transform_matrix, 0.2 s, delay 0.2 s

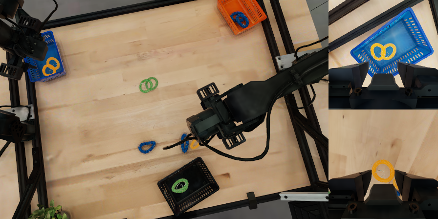R -88 -151 75, 0 0 -100, -97 -26 0, 44. L 209 354 94, 1 1 -100, 89 -46 0, 53. Camera -130 9 714, 15 -2 -99, -20 -98 -1
right matrix: 0.256 -0.967 -0.001 -0.088 -0.967 -0.256 -0.001 -0.151 0.001 0.001 -1.000 0.075; gripper: 0.044
left matrix: 0.458 0.889 0.007 0.209 0.889 -0.458 0.008 0.354 0.010 0.003 -1.000 0.094; gripper: 0.053

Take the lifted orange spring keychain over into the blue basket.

right matrix: 0.374 -0.922 0.101 -0.072 -0.926 -0.364 0.102 -0.109 -0.057 -0.131 -0.990 0.081; gripper: 0.000
left matrix: 0.457 0.889 -0.018 0.196 0.888 -0.457 -0.047 0.339 -0.050 0.006 -0.999 0.094; gripper: 0.055
